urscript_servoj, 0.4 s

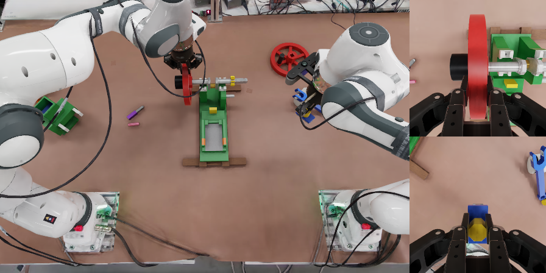R joints 21 -32 17 -145 10 114 -7, 291 -281 303, -1 -1 -100, 63 -78 0, 23. L joints -21 16 -20 -104 8 121 -45, 492 118 251, 5 0 -100, 0 -100 0, 23. Camera -47 30 1042, 33 2 -94, -1 -100 -3
servoj([0.3627, -0.5617, 0.3004, -2.5286, 0.1714, 1.9836, -0.1184]) # right
rq_move(189) # right
servoj([-0.3702, 0.2748, -0.3489, -1.8095, 0.1430, 2.1054, -0.7850]) # left
rq_move(187) # left

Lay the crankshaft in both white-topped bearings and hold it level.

rq_move(255) # right
servoj([-0.3723, 0.2906, -0.3454, -1.8298, 0.1564, 2.1379, -0.7931]) # left
rq_move(254) # left
